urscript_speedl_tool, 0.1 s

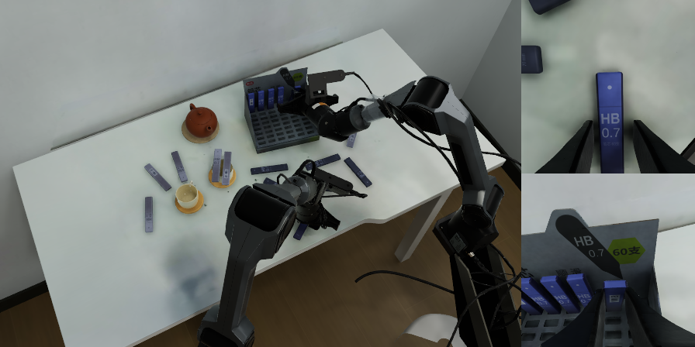R 104 1021 914, -33 42 85, 94 12 31, 17. L 118 1109 574, 8 98 16, 88 1 -47, 31. Camera 1123, 0 84 54, 100 0 0

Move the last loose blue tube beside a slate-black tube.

speedl(in_tool([-0.004, -0.010, -0.004, 0.02, -0.03, 0.04]), a=5) # right
rq_move(250) # right
speedl(in_tool([0.000, 0.000, 0.000, 0.00, 0.00, 0.00]), a=5) # left
rq_move(176) # left
